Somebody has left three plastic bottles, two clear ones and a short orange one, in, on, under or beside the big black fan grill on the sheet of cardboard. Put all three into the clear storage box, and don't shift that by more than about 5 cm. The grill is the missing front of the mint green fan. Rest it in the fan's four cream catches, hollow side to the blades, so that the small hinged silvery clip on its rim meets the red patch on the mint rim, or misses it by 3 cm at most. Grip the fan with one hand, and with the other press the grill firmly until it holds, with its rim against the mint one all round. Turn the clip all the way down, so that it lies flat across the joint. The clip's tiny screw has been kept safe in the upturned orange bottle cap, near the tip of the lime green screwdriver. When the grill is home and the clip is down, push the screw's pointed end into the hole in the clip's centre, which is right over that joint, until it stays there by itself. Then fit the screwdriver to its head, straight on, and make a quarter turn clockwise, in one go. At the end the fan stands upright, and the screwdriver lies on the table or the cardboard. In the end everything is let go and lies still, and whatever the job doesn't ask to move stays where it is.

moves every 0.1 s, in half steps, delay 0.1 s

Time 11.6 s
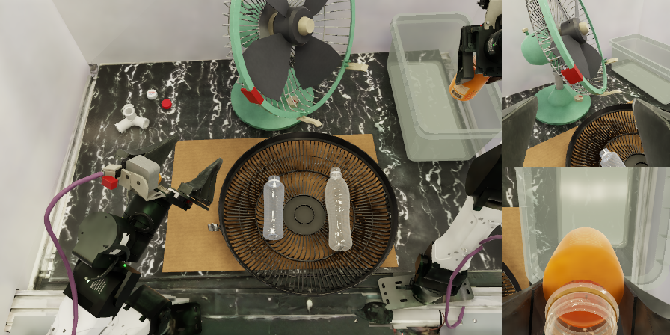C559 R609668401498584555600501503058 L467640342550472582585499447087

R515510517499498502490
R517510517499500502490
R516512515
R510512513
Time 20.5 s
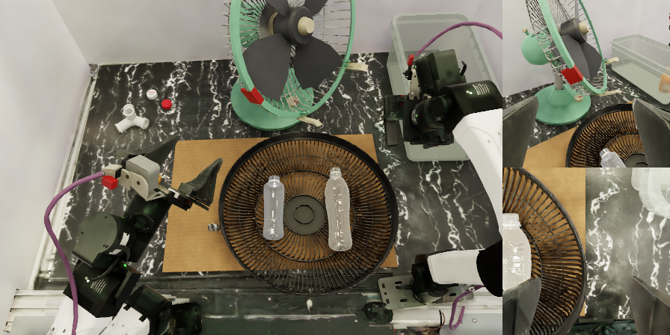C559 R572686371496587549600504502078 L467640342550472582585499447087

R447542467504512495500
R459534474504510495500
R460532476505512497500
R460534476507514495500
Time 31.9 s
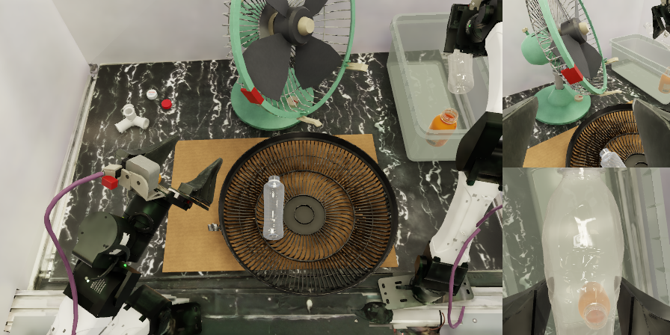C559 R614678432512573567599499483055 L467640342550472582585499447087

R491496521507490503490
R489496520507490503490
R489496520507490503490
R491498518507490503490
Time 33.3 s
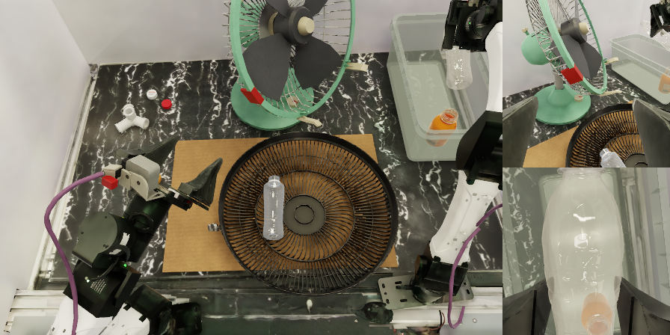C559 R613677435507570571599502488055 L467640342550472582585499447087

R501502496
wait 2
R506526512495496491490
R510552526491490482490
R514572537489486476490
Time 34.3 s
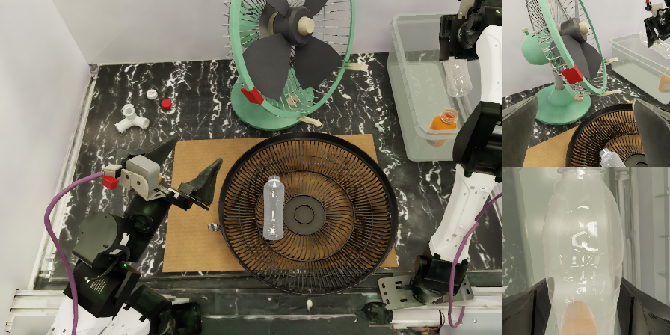C559 R617694440511576564599489496055 L467640342550472582585499447087

R505588532487490484490
R507592526486492489490
R508596522488494490490
R506594518491496492490
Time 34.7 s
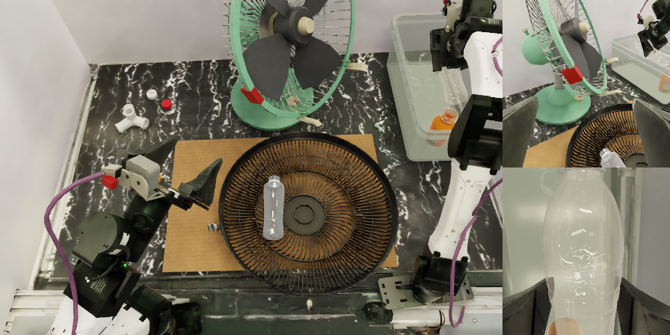C559 R619707443513580559599484500055 L467640342550472582585499447087

R505586517494496495490
R503560515
R503548518
R503540515
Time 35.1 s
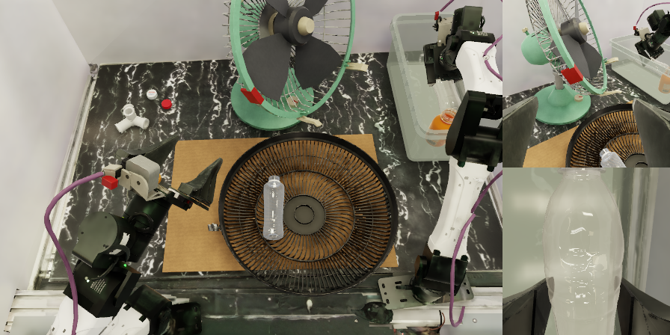C559 R620718444513582556599483502055 L467640342550472582585499447087

R503540515
R501540514
R501538511
R500534510
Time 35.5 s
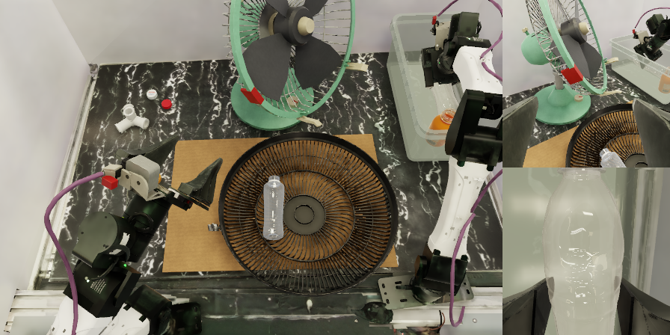C559 R620722445513581557598482502055 L467640342550472582585499447087

R499532507
R499530507
R501532506
R501528506
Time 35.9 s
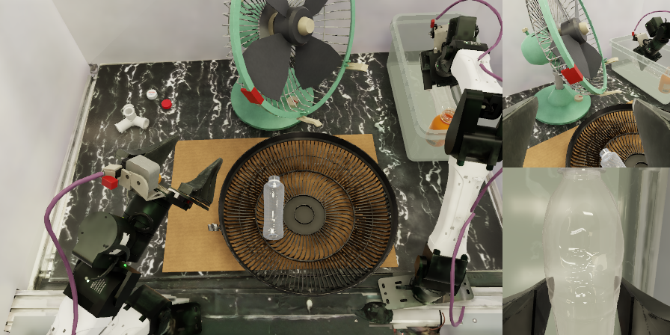C559 R620725445513581557598482502055 L467640342550472582585499447087

R499524504
R500520503
R499516502
R499514502
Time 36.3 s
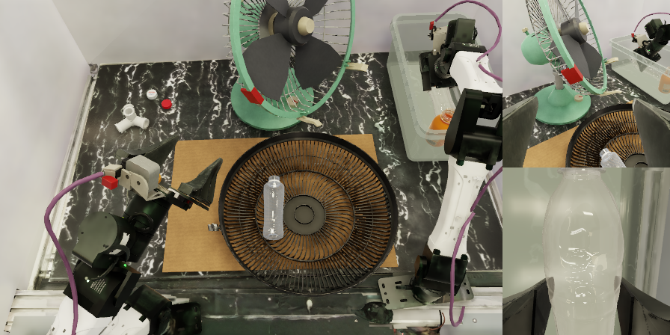C559 R620726446513581557598482502055 L467640342550472582585499447087

R499514502
R499514502
R497512500
R499504502
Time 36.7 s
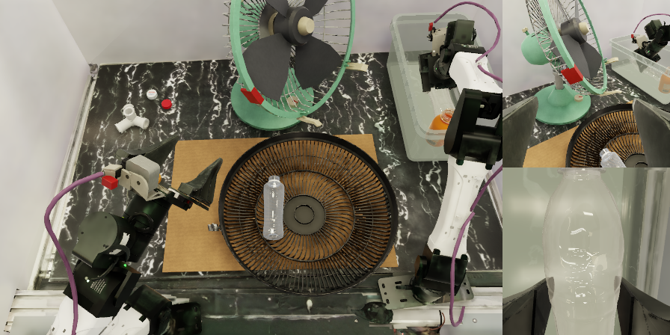C559 R620728446513581557598482503055 L467640342550472582585499447087

hold
R499494502
R499494502
R499494502
R502494501
R502496501
R502496501
R499496502
R502496501
R502496501
R502496501
R499496502
R499496502
R502496501
R502496501
R502496501
R499496502
R499496502500500500514
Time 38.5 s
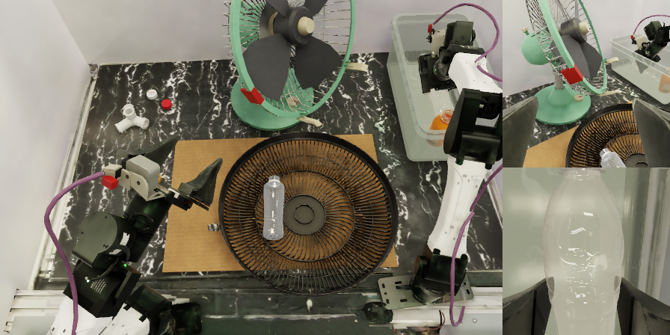C559 R621728446513581556598482503055 L467640342550472582585499447087

R499496502500500500514
R500496500500500500514
R502496501
hold
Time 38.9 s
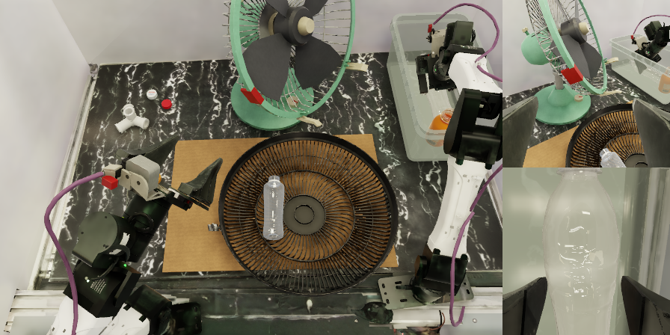C559 R621728446513581556598482503068 L467640342550472582585499447087

hold
hold
R493452497
R486408489
R481368485503500500500
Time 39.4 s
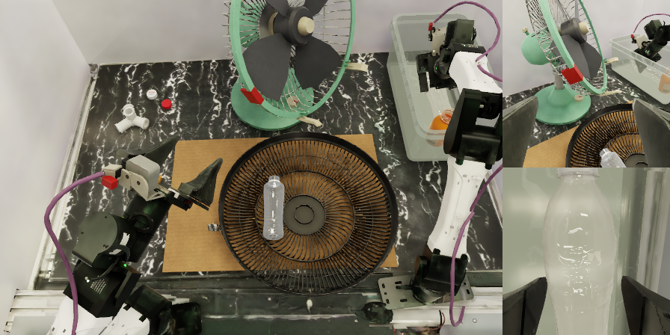C559 R621724446514581557598482503068 L467640342550472582585499447087

R476344478508500499500
R468332469516502505500
R462322464524504509500
R469364472521504509500
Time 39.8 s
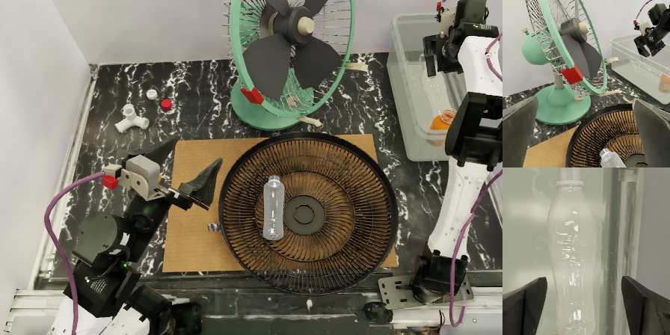C559 R619704444515578561598481501068 L467640342550472582585499447087

R468374469523510519500
R465386467524514530500
R445402450521516538506
R429404435523516539506
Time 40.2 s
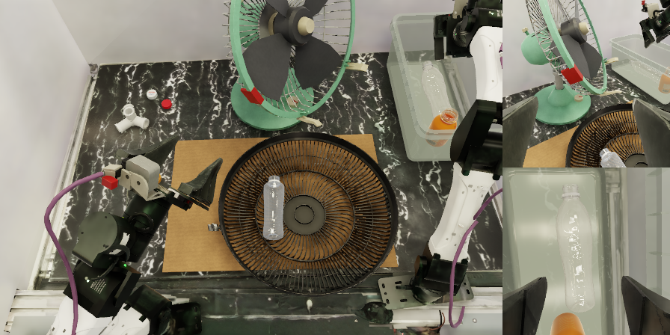C559 R616687441513571569599487494069 L467640342550472582585499447087

R413436427514510530505
R407468430508506522500
R399494447503500515500
R421512467500500510500
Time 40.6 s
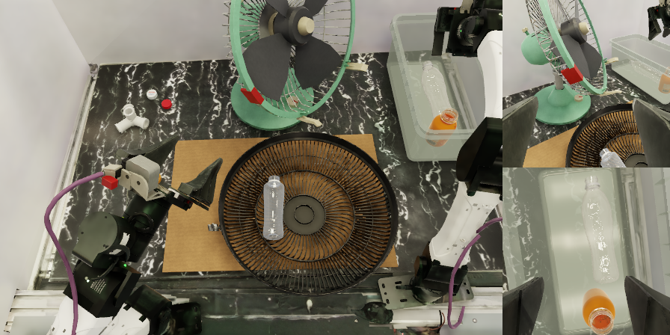C559 R605677430509568573599498490073 L467640342550472582585499447087

R432518463497502507500
R439512458499504504500
R432508445499504504500
R440498457
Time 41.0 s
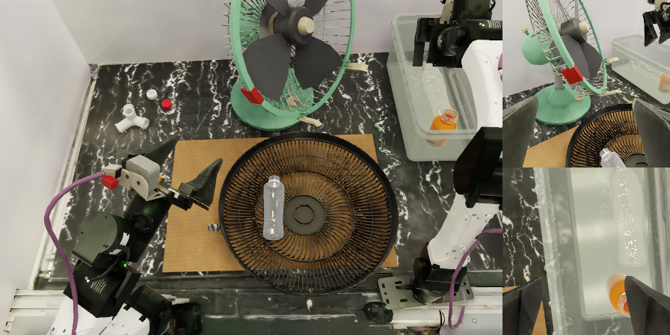C559 R594681424506572569600499492073 L467640342550472582585499447087

R439494458505504504500
R441504455502506504500
R430518443497506503500
R441516455
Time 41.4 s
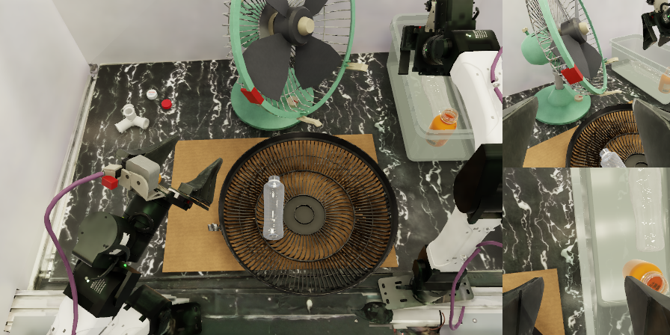C559 R584680417505571570600500493073 L467640342550472582585499447087

R443512453
R445516450497506503500
R437524438496506502500
R445520450496504502500
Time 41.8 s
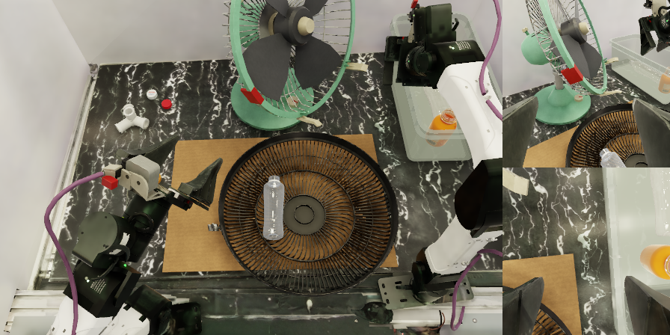C559 R575680411504571570600500494073 L467640342550472582585499447087

R448522447496506502500
R452528445493508502500
R443538433492508501500
R451534443492506501500
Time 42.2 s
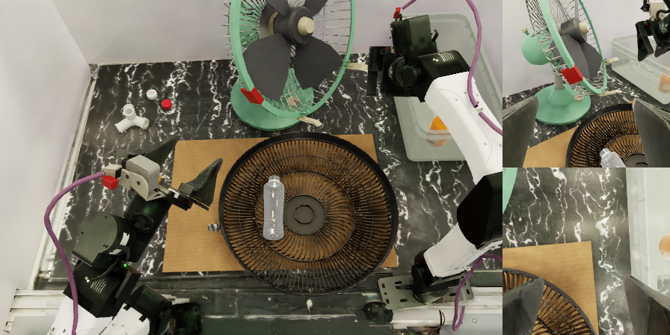C559 R565681404503572570600501495073 L467640342550472582585499447087

R453534441492508501500
R457534442492510501500
R446540430492508501500
R457538439492506501500
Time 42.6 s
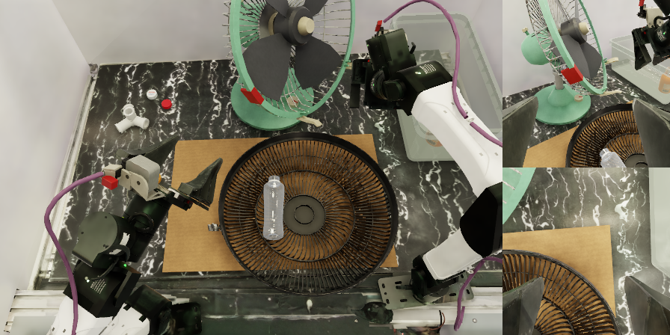C559 R555684397502573568600501496073 L467640342550472582585499447087

R459538439493508499500
R463536441493510499500
R453542434491510498500
R460538442491508498500
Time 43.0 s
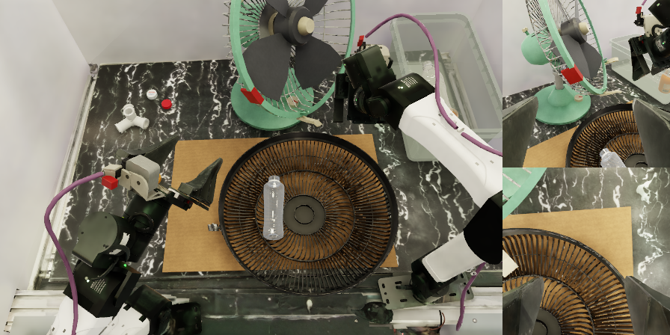C559 R545686390500574567600502497073 L467640342550472582585499447087

R465540441493510497500
R468542441493512497500
R457548432491510495500
R467544442491508495500
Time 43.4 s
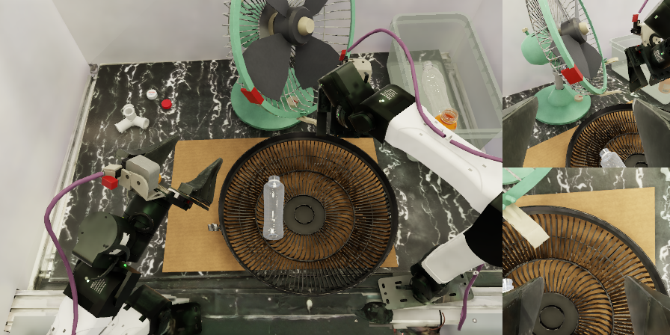C559 R536688382498575566600504498073 L467640342550472582585499447087

R470548445489510494500
R470554445491512492500
R458560438489510491500
R467554445490508490500
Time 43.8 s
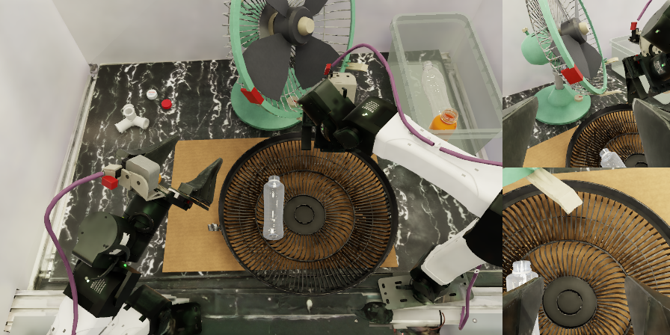C559 R527691375497576565600505499073 L467640342550472582585499447087

R470552448492510491500
R471548450492512491500
R459546443493510492500
R465538451493506492500
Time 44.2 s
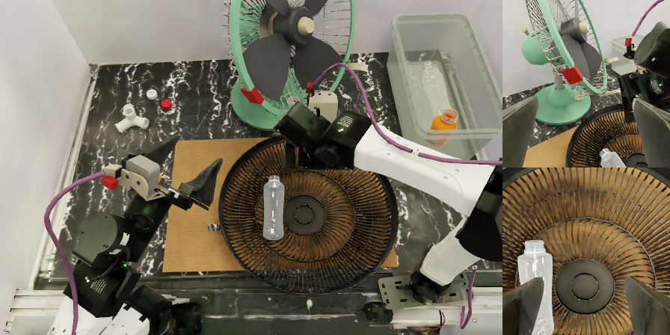C559 R519697367498579562600504499073 L467640342550472582585499447087

R464530455497508495500
R463524457498510496500
R455526453499510494500
R463528457498508493500
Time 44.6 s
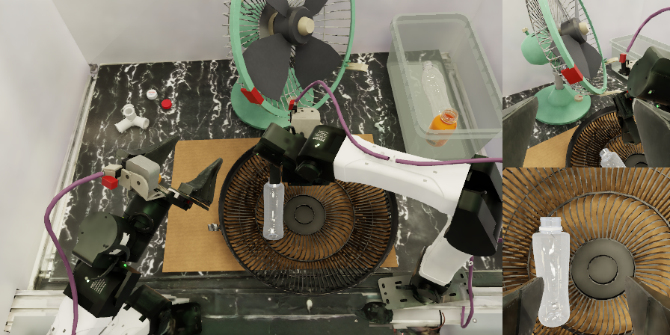C559 R510700359497580560600505499073 L467640342550472582585499447087

R473528463499508492500
R484524472501510493500
R486518473501508493500
R487518474501506493500
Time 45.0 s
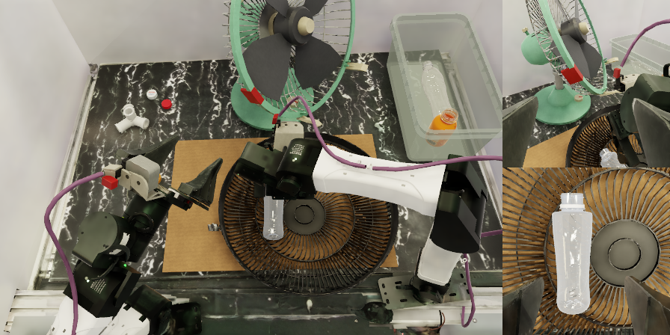C559 R504703354497581558600505499073 L467640342550472582585499447087

R494518479502506491500
R499516486502506491500
R502516488502506491500
R502514488502506491500
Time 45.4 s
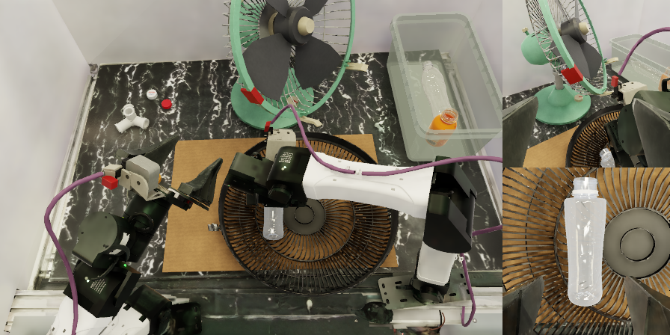C559 R500704351497582558600505498073 L467640342550472582585499447087

R503514487502506491500
R501514486502504491500
R506514489503504490500
R512514494503504490500
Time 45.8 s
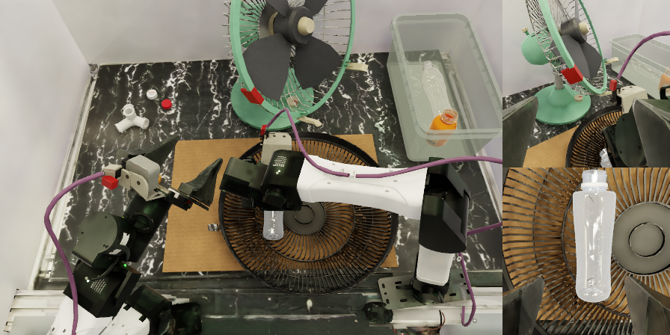C559 R498705349496582557600506498073 L467640342550472582585499447087

R514512499503504490500
R516510500503504490500
R517510501503504490500
R517510501503504490500
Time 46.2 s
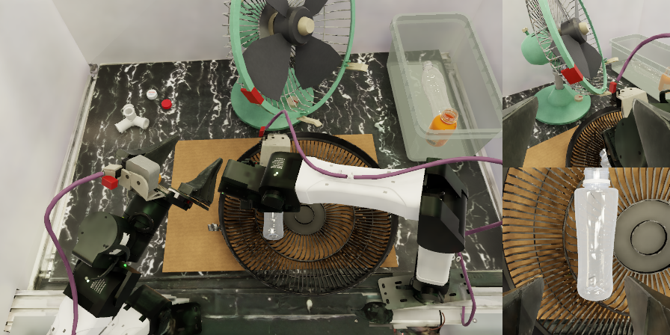C559 R498705349497582558600506497073 L467640342550472582585499447087

R516508500502504491500
R511506499502502494500
R507504498
hold
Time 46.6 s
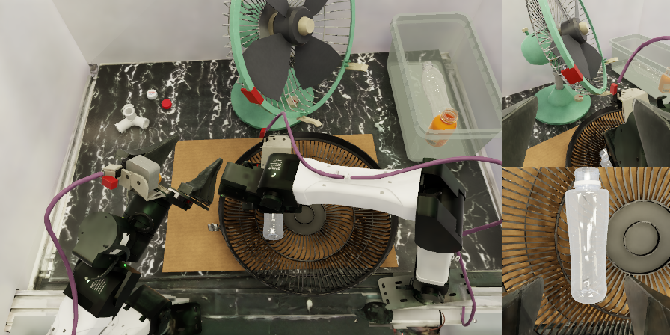C559 R499706349500581559600503496073 L467640342550472582585499447087

hold
hold
hold
hold
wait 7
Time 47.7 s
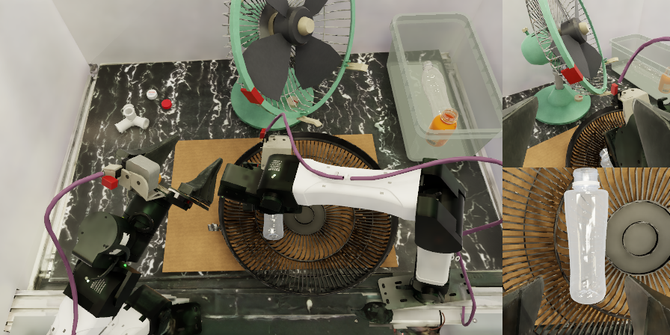C559 R500706349501581559600502496073 L467640342550472582585499447087

hold
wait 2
R499528504
R499558507
R497556507
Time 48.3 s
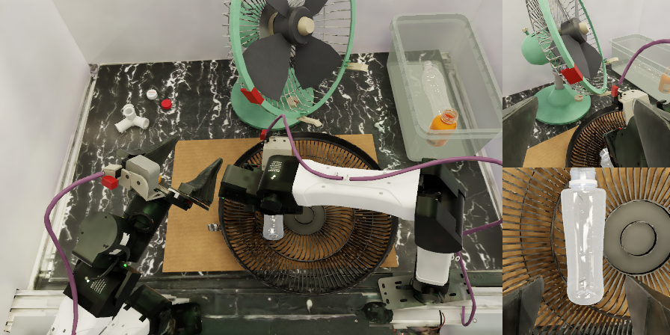C559 R501710349503581558600500496073 L467640342550472582585499447087

R489560517
R480562525501500506500
R484570533
R488574544
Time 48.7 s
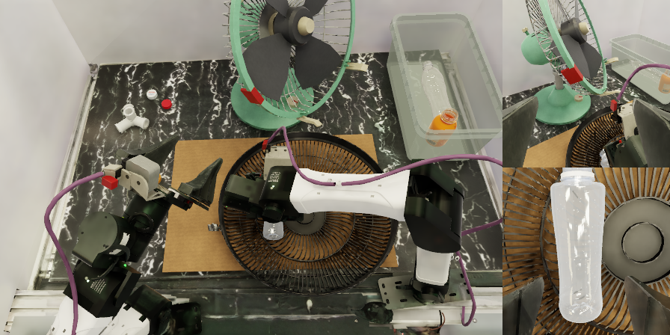C559 R501719349503581558600499496073 L467640342550472582585499447087

R488558547
R486544543501498506500
R485528529499496507500
R486518517499496507500
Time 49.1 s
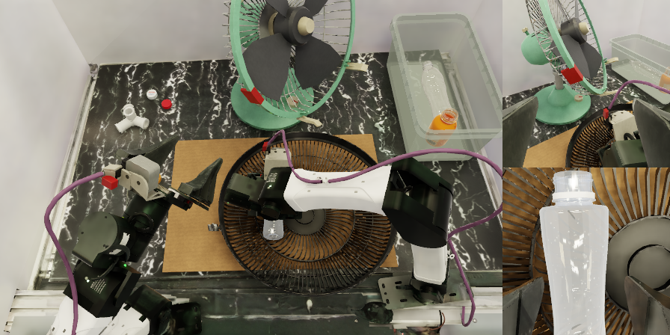C559 R501726355503581559600499495073 L467640342550472582585499447087

R488510511
R491508508
R492506507497498503460
R495506506496500502460
